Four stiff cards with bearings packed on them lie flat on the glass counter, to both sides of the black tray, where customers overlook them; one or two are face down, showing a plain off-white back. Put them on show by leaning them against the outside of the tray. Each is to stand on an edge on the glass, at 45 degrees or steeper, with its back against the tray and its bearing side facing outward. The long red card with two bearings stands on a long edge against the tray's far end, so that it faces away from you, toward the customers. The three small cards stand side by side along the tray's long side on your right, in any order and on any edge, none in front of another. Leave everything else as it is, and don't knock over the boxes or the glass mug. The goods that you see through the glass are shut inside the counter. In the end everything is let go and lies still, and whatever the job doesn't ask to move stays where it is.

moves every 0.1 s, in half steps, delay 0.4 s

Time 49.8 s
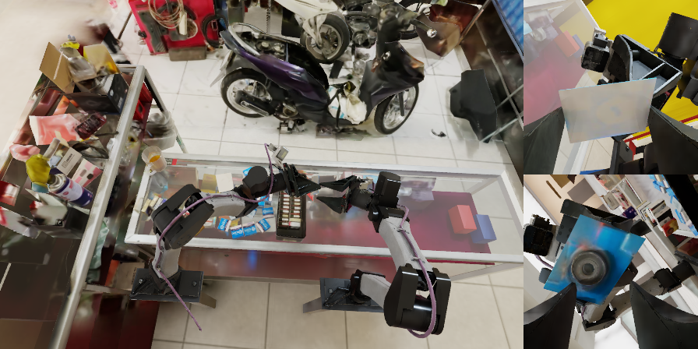C562 R549706343421533551495580441047 L547705348596494528511417445073

R514510513500510492500
R508508508499506496500
R503504505
hold
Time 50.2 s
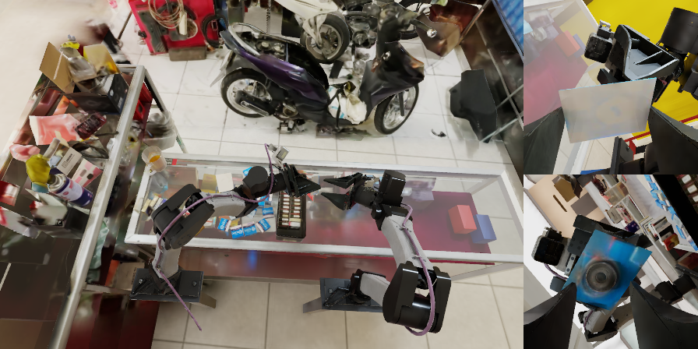C562 R553706347425534557494582443047 L547705348596494528511417445073

hold
hold
hold
hold
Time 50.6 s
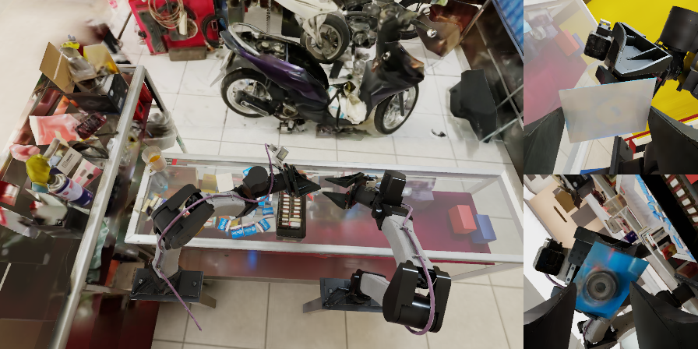C562 R555707349429537560495582443047 L547705348596494527511417445073

hold
R487496497
R477496497
R472496496498498500500
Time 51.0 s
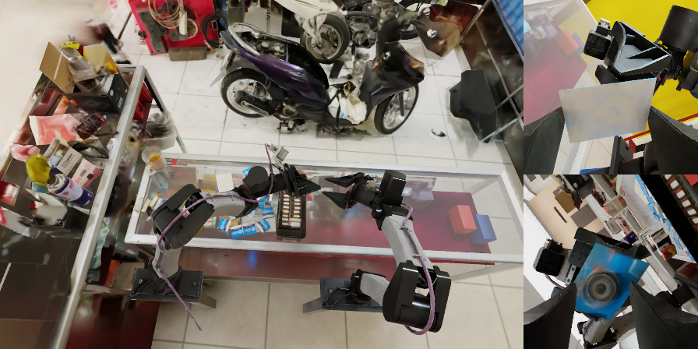C562 R555707349429537560495582443047 L547705348596494527511417445073

R469500493
R478500493
R480500493
R479500491
R479500491
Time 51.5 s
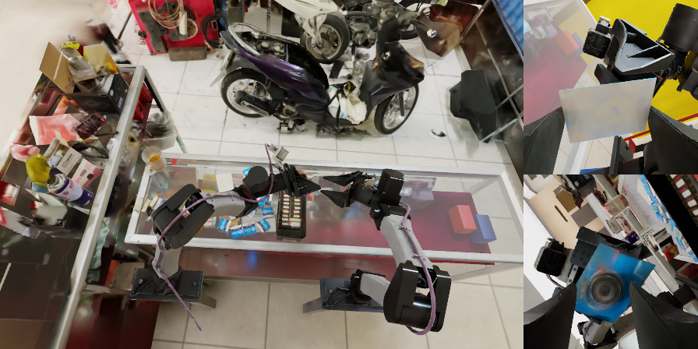C562 R553707350429537560495582444047 L547705348596494527511417445073

R481504490
R483506490
R483508490
R485508487
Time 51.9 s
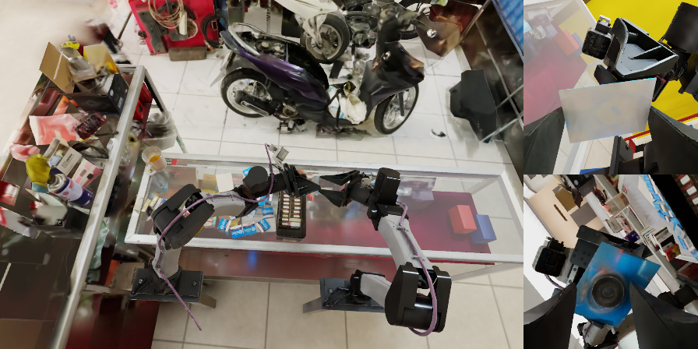C562 R551706350429537560495583444047 L547705348596494527511417445073

R486508487
R490510486
R490510486
R490510486
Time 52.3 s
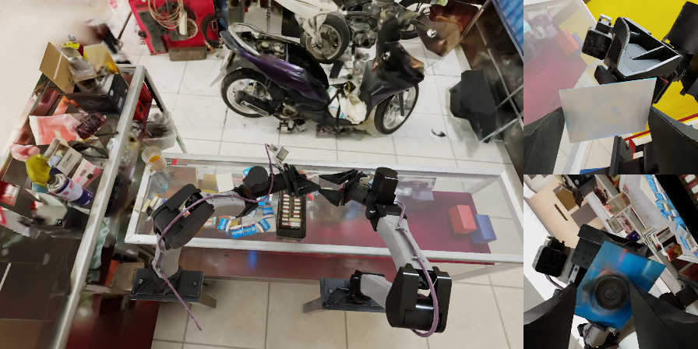C562 R549705350429536560495583444047 L547705348596494527511417445073

R490510486
R491510488
R491510490
R491506490
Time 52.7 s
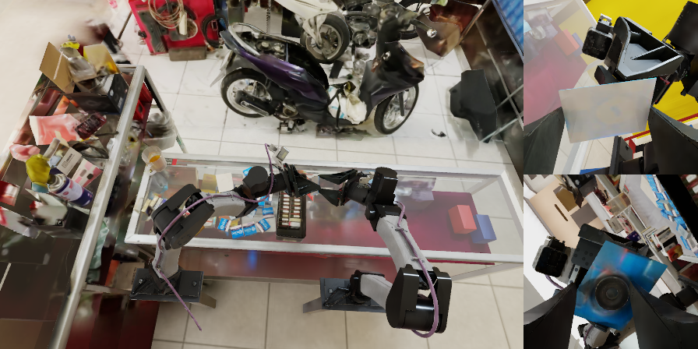C562 R549705351429537561495583444047 L547705348596494527511417445073

R492502492
R492500492
R492500494
R492500494
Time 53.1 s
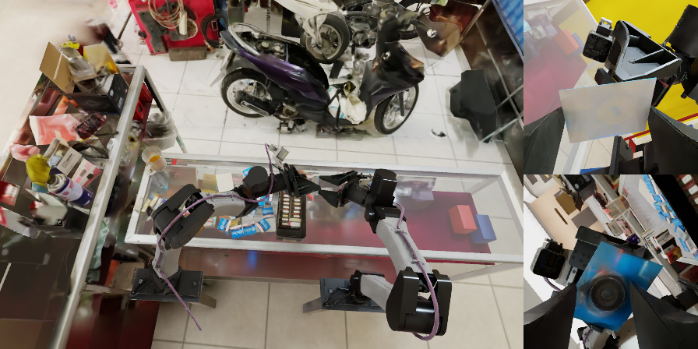C562 R549706350431538561495582443047 L547705348596494527511417445073

R494500493
R494500493
R494498493
R495498495
R495498495
R495498495
R495498495
R495498495
R495498495
R495498495
R495498495
R495498495
R499500496
R503502495
R497502495
R492502494
R492502494
R492500494
R492500494
R493500496
R493500496502496501460
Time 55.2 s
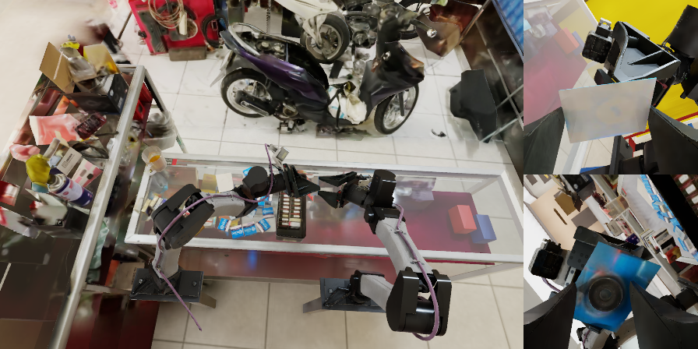C562 R549707350431538561494582443047 L546705347596495526511417445073

R493498496502496501460
R495494497502496501471 L504496499
R495494497502496501472 L502496501
R495494497502496501472 L502496501
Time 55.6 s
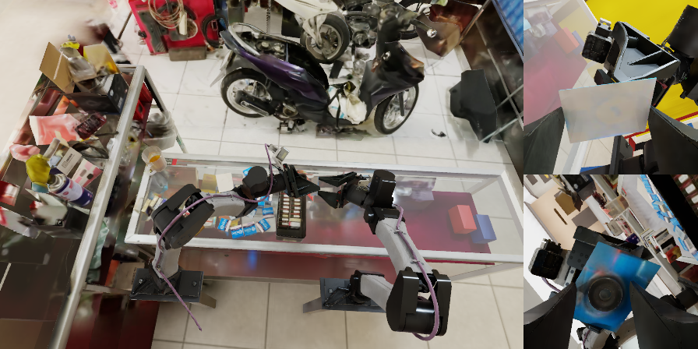C562 R548707349430538561494582443038 L546705348596495526510417445073

R495494497502496501472 L504496501
R495494497 L504496501
R495494497 L502496501
R495494497 L502496501
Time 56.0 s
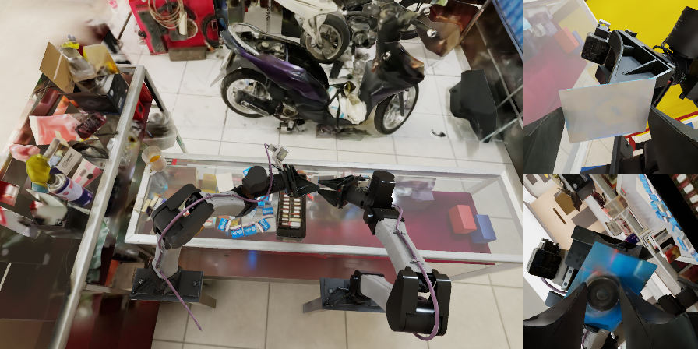C562 R548707349430538561494582443029 L546706348596495526510417445073

R495494497 L502496501
R495494497 L504496501
R495494497 L502496501
R495494497 L502496501
R495494497 L502496501
R495494497 L502496501
R495494497 L504496499
R495494497 L502496501
R495494497 L502496501
R495494497 L502496501
R500494498 L502496501
R506496499502498501490 L502496501
R504496499 L504496501500498498516
R504496499 L502496501500498498515
R504496499 L502496501500498498513
R520500516501510496490
R523502519502512493490
R524502521502514493490 L499500504
R524502521502514493490 L499500504
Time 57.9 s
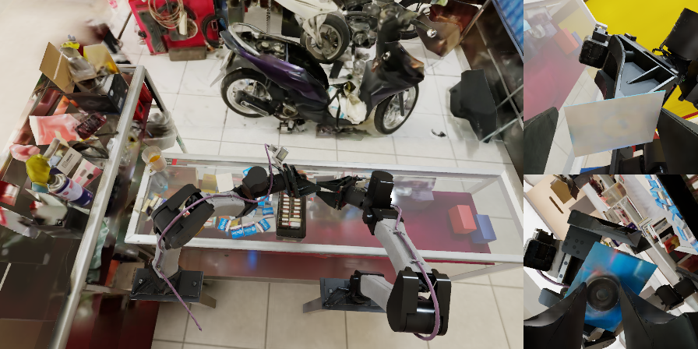C562 R546707347426536557495582442029 L546705347596494526510417445086

R521502520502512493490 L491500506
R519502518501512494490 L483500508
R516500515501510496490 L474500502
R511498512501508498490 L463498501
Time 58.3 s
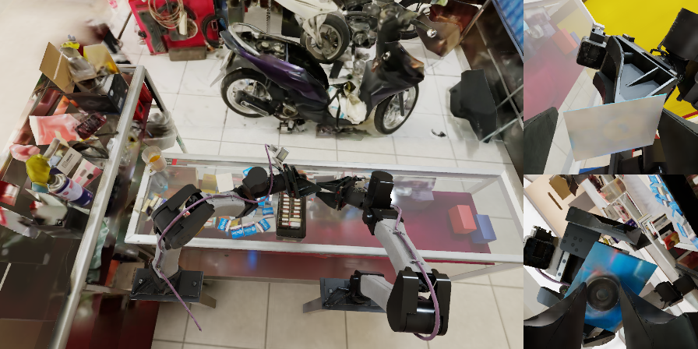C562 R545706346425535556495582442029 L547705347596494526510417445087

R506496509 L464498496
R501494506 L465492492
R499492502 L465488490
R498492500 L465486490
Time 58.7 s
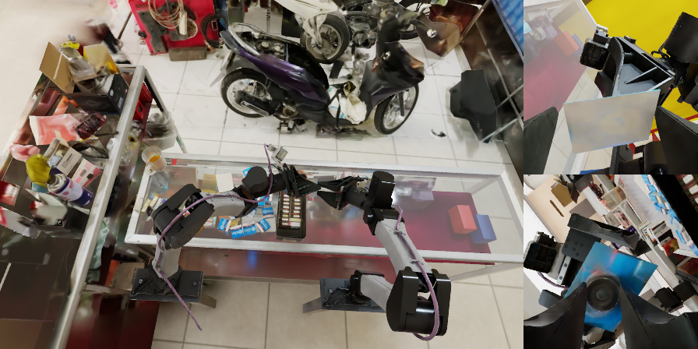C562 R547707347427537558495582443029 L546705348596494528510417445087

R498492500 L468478485504506499500
R498494500 L469472481503506497500
R498494500 L469472481505508497500
R498494499 L473478484503508497500
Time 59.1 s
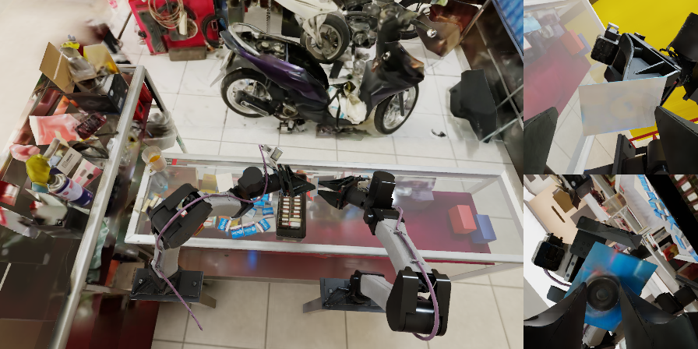C562 R548708348430538560495582443029 L542708350595496530513416447087

R498496499 L480482484503508497500
R498496500 L483480481503508497500
L485480481503508497500
L486480483503508497500
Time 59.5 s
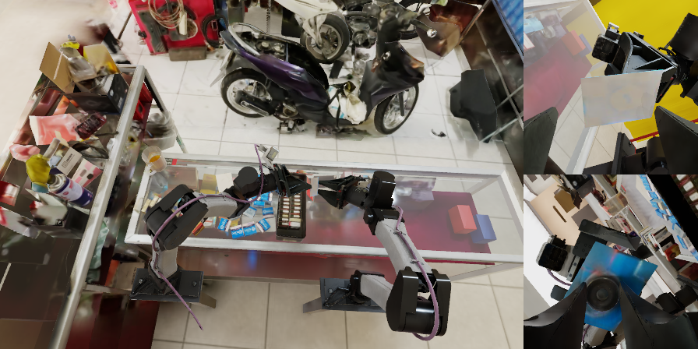C562 R548707349429537560494582443029 L539707349595496530513416447087

L486478483503506497500
L490482486503506497500
L494490491
L497500497
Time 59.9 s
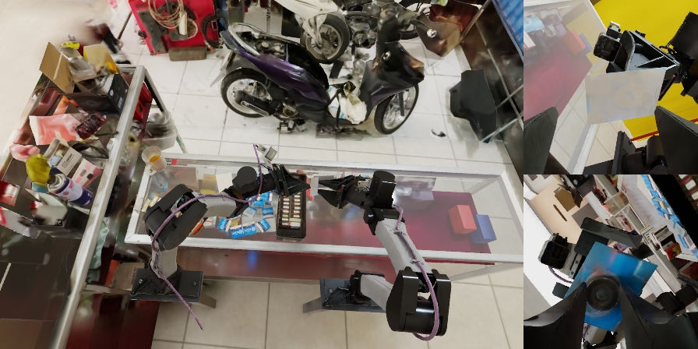C562 R548707349429537560494582443029 L538707349595496530513416447087

L498504499
hold
hold
hold
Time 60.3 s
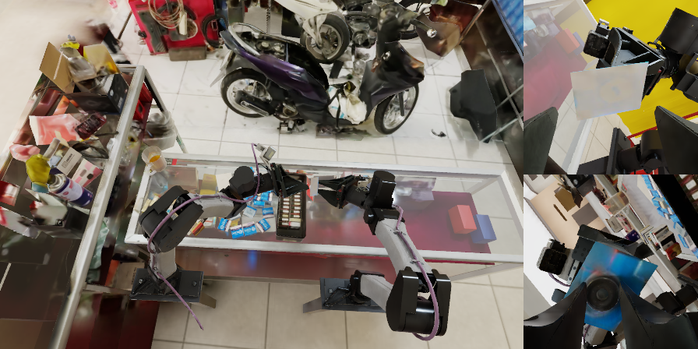C562 R548707349429537560494582443029 L537704348596494527510417446087

hold
R504516485486504493490 L478508512496488509500
R506532468472508488490 L454516522491478521500
R510546458467514481490 L436518532488468528500
R517552461467516475490 L430512542493464529500
R519560458468516469490 L430516544495462530495
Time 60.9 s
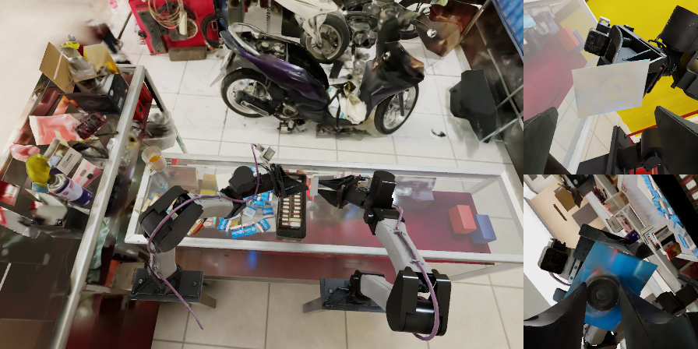C562 R548707349429537560494582443029 L536704347596494527510417446087

R520566456467516467490 L431524546495462532495
R522572454468514462490 L431528546496464534500
R525578451468514461490 L431528546496466536500
R521562466478510468490 L452516539500474527500
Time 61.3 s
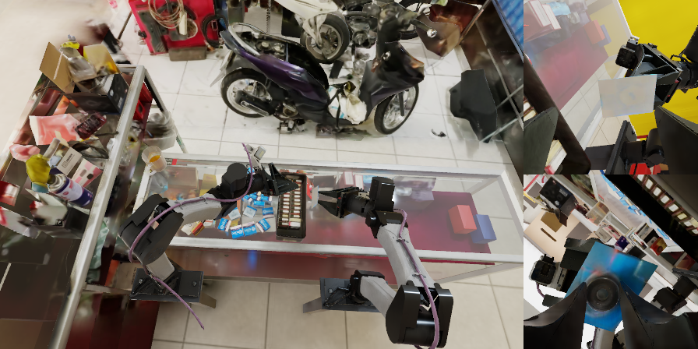C562 R549714340435554553495566425029 L526707349592513538530414458086

R520570464478510470490 L458506539504478524500
R515586453472510470490 L456504540502478526500
R514592447470510470490 L459494543504480524500
R511598452473510472490 L455486550506478525500
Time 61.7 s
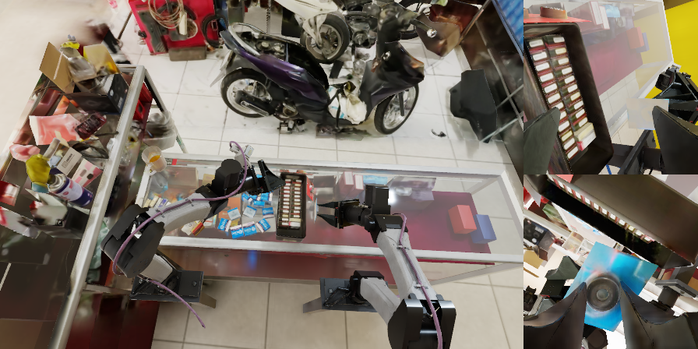C562 R551721333446571546499554416029 L516712353581532549549418471083

R506602457475510473490 L447490552503476530500
R502594467479508480490 L437496552501474537500
R504582472482508484490 L435498555499476539500
R505566480485508489490 L434498557500478541500
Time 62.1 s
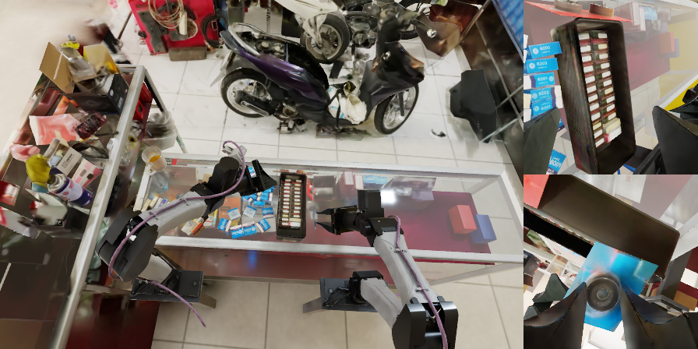C562 R552730328458581540504546411029 L507718355569548554565426483083

R504556483487506491490 L434504559500478541500
R506548484487506491490 L432518558496480544500
R508544482487504491490 L429532554491482547500
R507542480488504493490 L427534555489484548500
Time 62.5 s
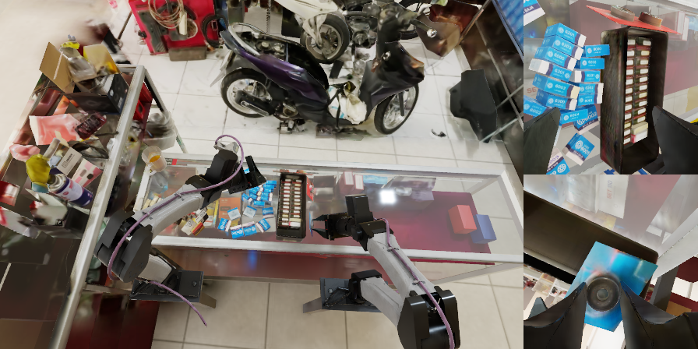C562 R550739326463586536505541409029 L496721359552564556579439496083

R507540480490502492490 L429532554489486548500
R508538475488502493490 L430534552489488548500
R510536475488502493490 L434534549491490546500
R510536475490502492490 L447528544494494536500
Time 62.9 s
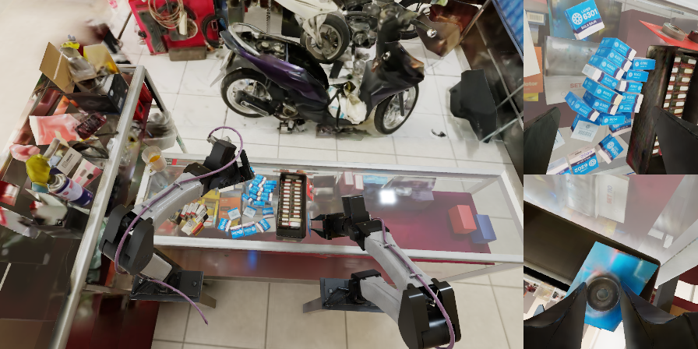C562 R549741327465586537504540409029 L485724364532578554590457509083

R510536475490502492490 L456526538495496532500
R510534475490502492490 L462524532494496528500
R508526482490502494490 L466524529496498526500
R506516490495500495490 L470522528495498524500
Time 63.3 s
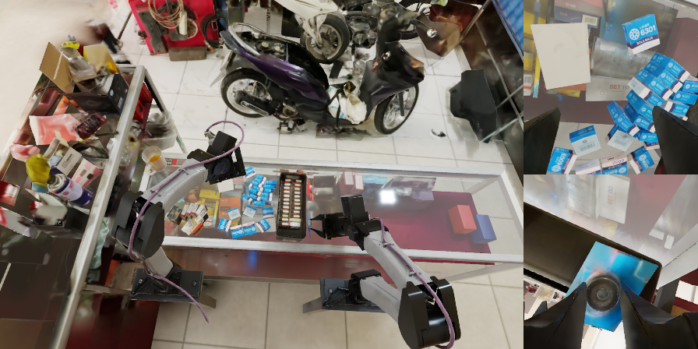C562 R549742327465586537504540409029 L475729368511587548596478518083

R504510493 L473518525497498521500
R501504496 L479518524498498517500
R499502496 L482518521497500515500
L484522518497500515500
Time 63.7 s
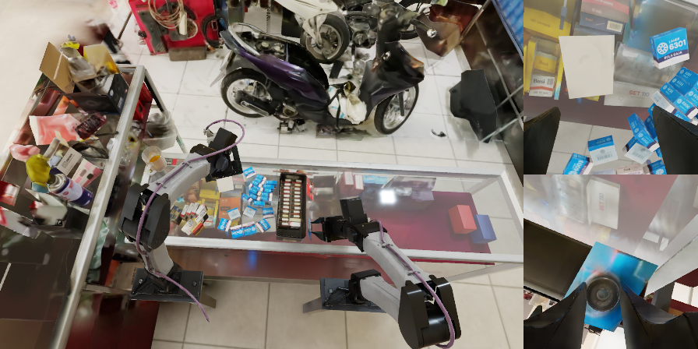C562 R550745325467588534504537407029 L470733371501590544597488520083

L484522518497500515500
L486518518499500513500
L488512517501500512500
L490508517500500510500
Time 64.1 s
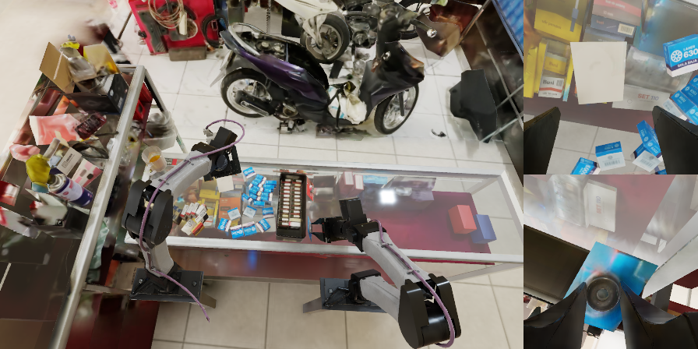C562 R550746324468589533505537407029 L469734372498590543597493521083

L492508516500500510500
L494508516500500510500
L494508516500500510500
L492508510500500508500
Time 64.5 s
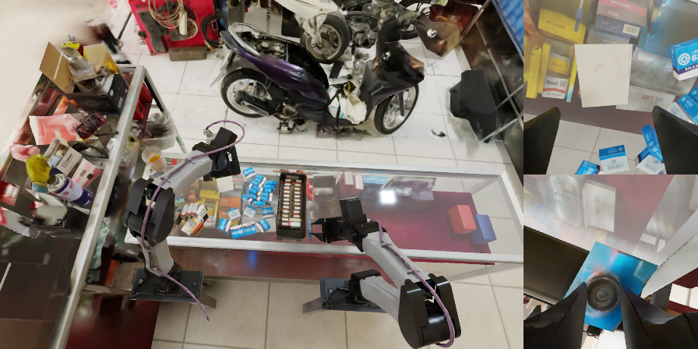C562 R550746324468589533505536407029 L467736372496591542598495522083

L495504505
L497500503
hold
hold
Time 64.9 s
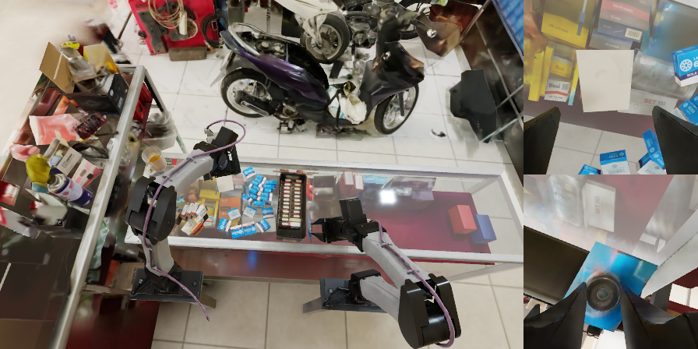C562 R550746324468589533505536407029 L467737374493591542598497522083

hold
hold
hold
hold
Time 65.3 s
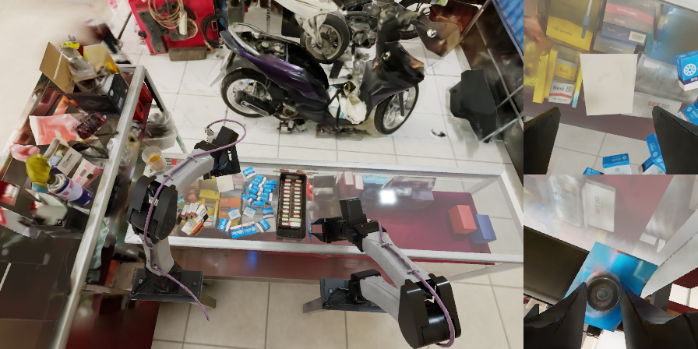C562 R550746324468589533505536407029 L466737374491590542598499522083

R500500500500500500519
R500500500500500500519
R500500500500500500516
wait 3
R506498501 L503528503
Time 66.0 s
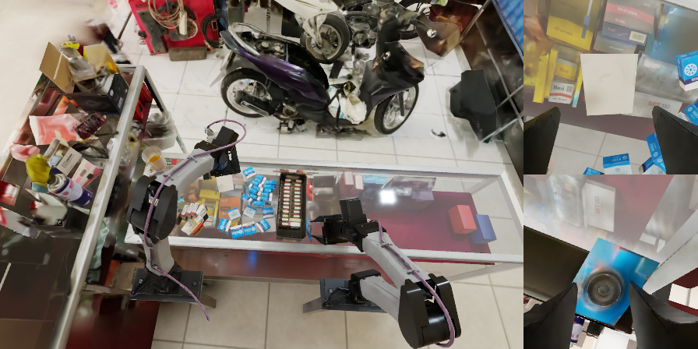C562 R550746324468589533505536407046 L466737374491590542598499522083

R513496501500502500500 L504554507
R519490502 L501572506
R524484505 L494584491494498501500
R528468512509502504500 L490570484492498502500
R529454520515502504500 L489552482492498502500
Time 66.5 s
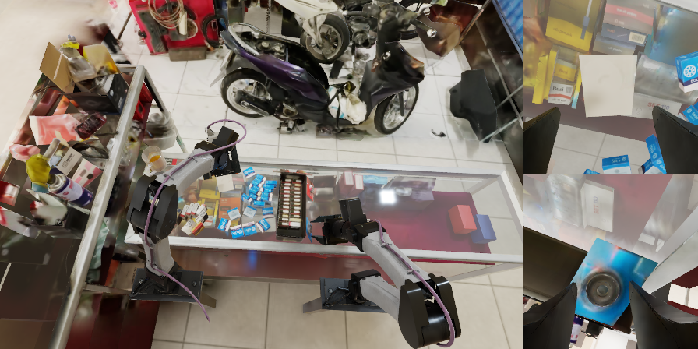C562 R550746323468589532506535407046 L467738376492590543598498521083

R521430536531500507500 L492534483
R513408552541500508500 L494528485
R506418550537500507500 L494526485
R502418549535500508509 L492528483
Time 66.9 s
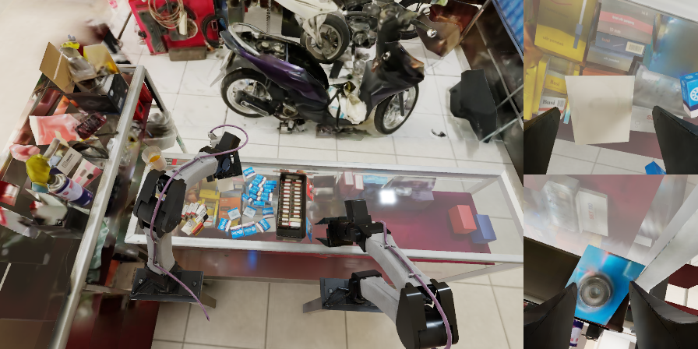C562 R554746322470590530505533406046 L468747378492590544598498522083

R501422547535500508509 L492526483
R501416553539502507506 L492526483
R500432543531502507500 L494522485
R499440537524502506500 L494522483
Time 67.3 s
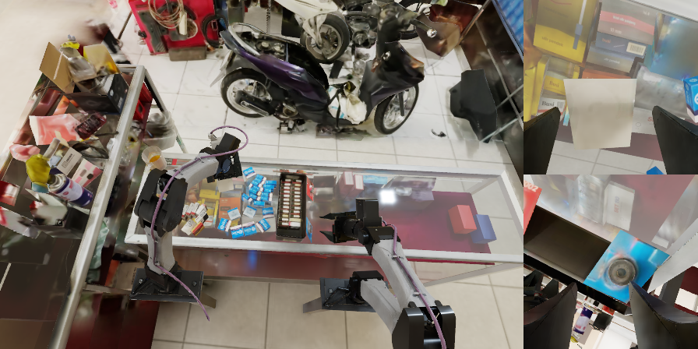C562 R557738326468585543503546411046 L468749378492590543598498522083

R498442535524502506500 L494520483
R499438537526502506500 L492520483
R498440533524504506500 L495516489
R499446529520504507500 L499508494
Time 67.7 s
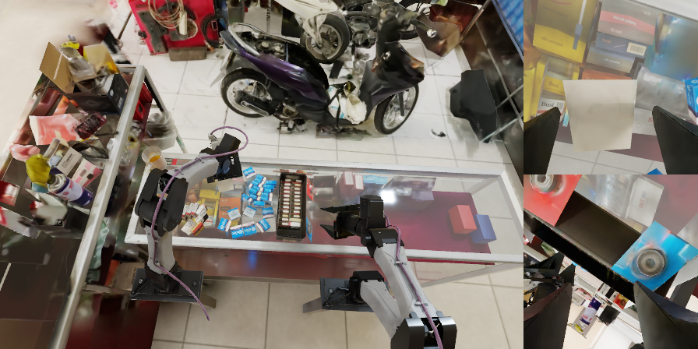C562 R556731330466577554502558418055 L468750378492590543598498522083

R499446529518504508500 L500504498
R499448529518502506500
R499446529520502505500
R498448527518502506500
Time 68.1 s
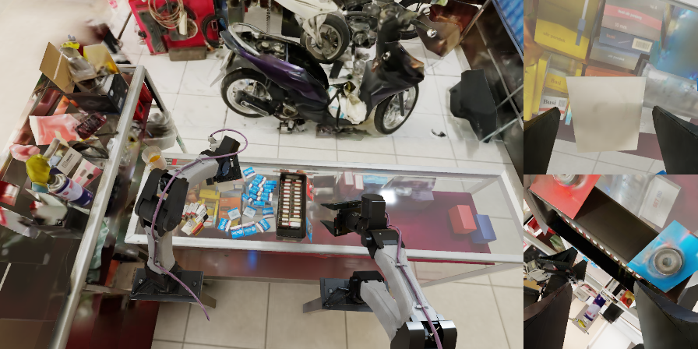C562 R556727333465572560502564423055 L467752376491590542598500522083

R499454523516502506500
R499458521514504505500
R500460518512502505500
R500462518512504505500
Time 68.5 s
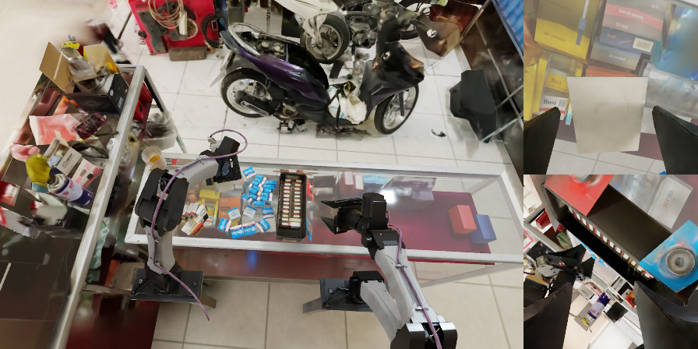C562 R556725335464569563501567426055 L466752376491591542598500522083

R500462518512502505500
R501468514509502504500
R500480508
R501490504
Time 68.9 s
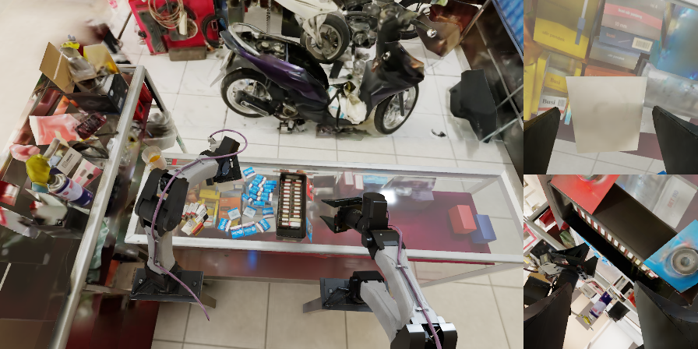C562 R556724335464568564500568427055 L467752376491591541597499522083

R502496501
hold
hold
hold
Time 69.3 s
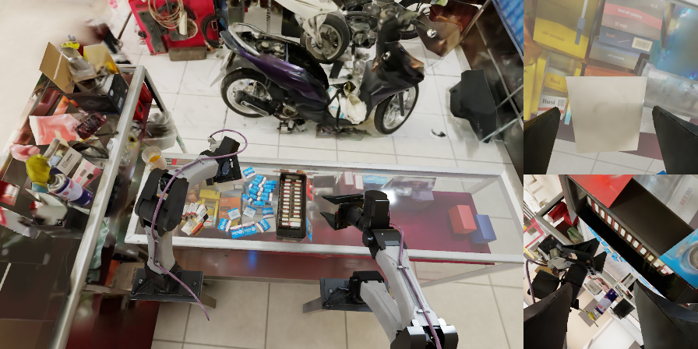C562 R555720337463565567499572430055 L467752376491591541597499522083

hold
L500500500500500500460
L500500500500500500460
L500500500500500500460
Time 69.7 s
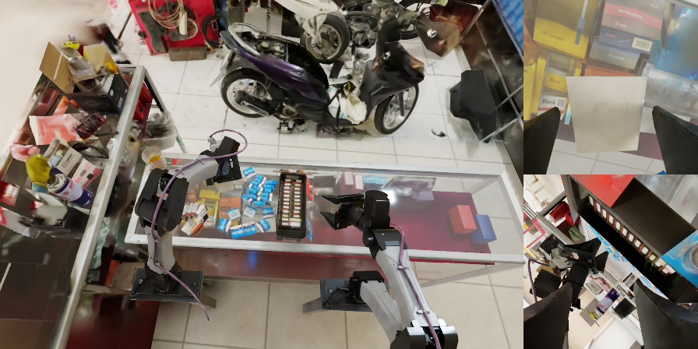C562 R555719337463564567499572430055 L467752376491591541597499522083

L500500500500500502460
L500500500500500502460
L500500500500500500460
L502482500
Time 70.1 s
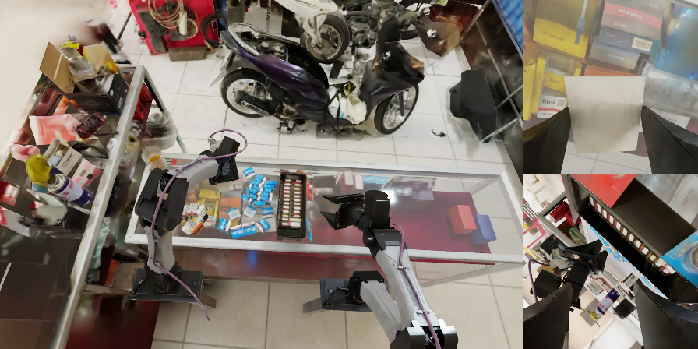C562 R555719337463564567498572430055 L467752376491591541597499522062

L502464500
L518436498501498487490
L536410504505494476490
L546398511509494469490
L563380522512492458490
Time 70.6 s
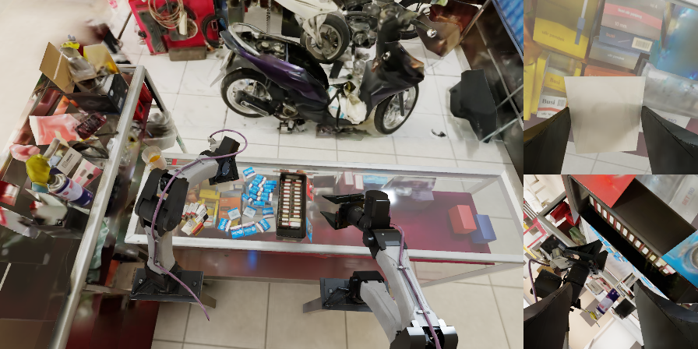C562 R555719337463564567498572430055 L467752375491591541597499522062

L573374519511492452490
L560394516510492458490
L565398513508492455490
L570396508503492452490
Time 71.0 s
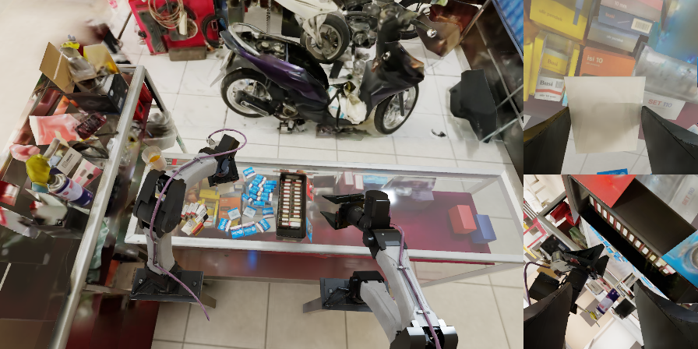C562 R555719337463564567498572430055 L467749372493594535597498525062

L580386505501490444490
L586380506500490440490
L587378501497492439490
L590380497494494440490
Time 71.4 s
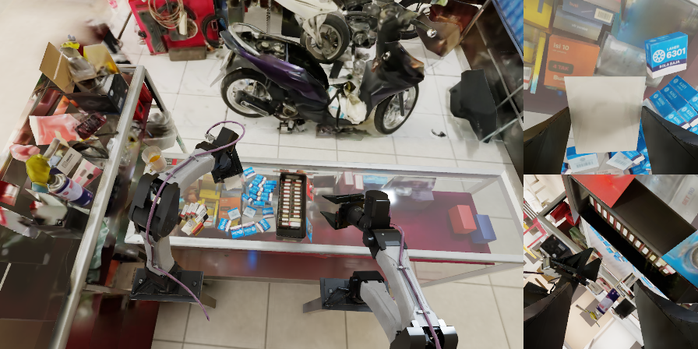C562 R555719337463564567498572430055 L475740372508593535594481529062

L591382492492496440490
L592382490490496441490
L594384487486498442490
L594386487483500440490
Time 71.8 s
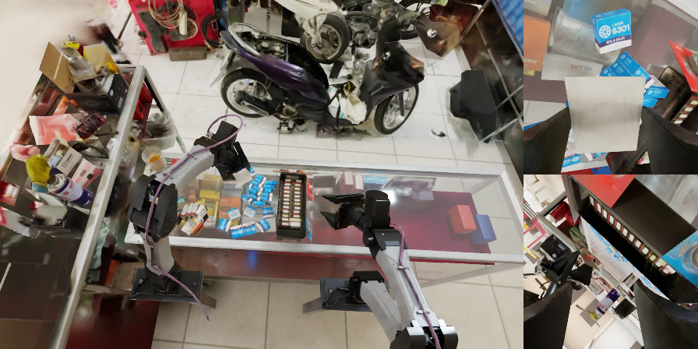C562 R555719337463564567498572431055 L487731372530591530584460537062

R502480518513502501500 L596390487481502441490
R507458535528504504500 L597400483476506444490
R506442542536504506500 L600408478473510447490
R503444536534502506500 L600410478471512447490
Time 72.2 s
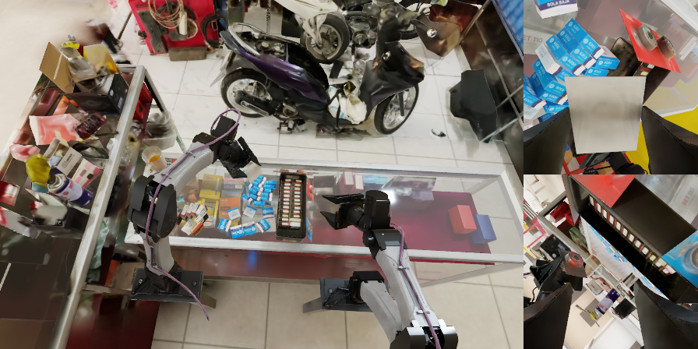C562 R555719337463564567499572431055 L497721371550583525570445546062

R493446531531500509500 L599408474469514450490
R488450526530498511500 L596404472467514450490
R483450525528498514500 L596404470466516453490
R479456524526498514500 L593404469464518453490
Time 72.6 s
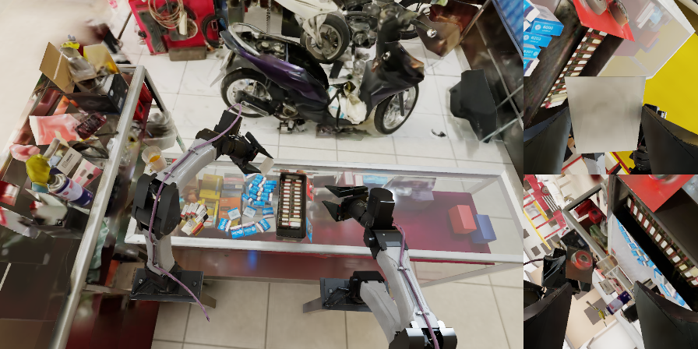C562 R556710344464550579497584446055 L509712371568571516555436554062

R473476523516498515500 L587408469465522457490
R466492523509498512500 L581410468463522460490
R472514519498500509500 L561422471472520468490
R481524515493502506500 L542432471480518476490
